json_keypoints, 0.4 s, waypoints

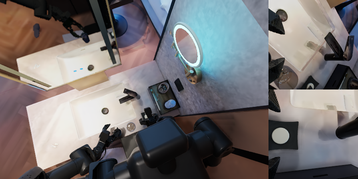R 179 -64 46, 34 0 -94, -1 -100 0, 95. L 199 210 168, 46 -45 -76, -70 -71 0, 56. Camera 179 51 1207, 22 -8 -97, -36 -93 0
{"right": {"points": [137.8, -64.0, 158.5, 179.5, -7.1, 45.8, 178.1, -121.7, 45.7]}, "left": {"points": [144.0, 264.8, 260.0, 172.5, 183.4, 168.3, 225.9, 237.4, 168.4]}}

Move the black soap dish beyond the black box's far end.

{"right": {"points": [137.1, -67.5, 111.0, 179.8, -11.4, -1.7, 176.3, -125.9, -1.9]}, "left": {"points": [144.1, 264.8, 259.9, 172.5, 183.5, 168.2, 225.9, 237.3, 168.4]}}
